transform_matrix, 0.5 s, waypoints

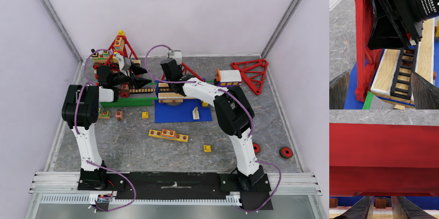R 511 -11 105, 87 2 -50, 2 -100 0, 16. L 464 114 166, 25 -96 9, -97 -26 -1, 60. Camera -110 4 850, 49 3 -87, 1 -100 -3
right matrix: 0.498 0.020 0.867 0.511 0.012 -1.000 0.016 -0.011 0.867 0.002 -0.498 0.105; gripper: 0.016
left matrix: -0.028 -0.967 0.255 0.464 0.084 -0.256 -0.963 0.114 0.996 -0.005 0.089 0.166; gripper: 0.060

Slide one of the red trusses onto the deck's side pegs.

right matrix: 0.506 0.011 0.863 0.500 -0.001 -1.000 0.013 -0.013 0.863 -0.007 -0.506 0.112; gripper: 0.000
left matrix: -0.028 -0.967 0.254 0.464 0.084 -0.256 -0.963 0.114 0.996 -0.006 0.089 0.166
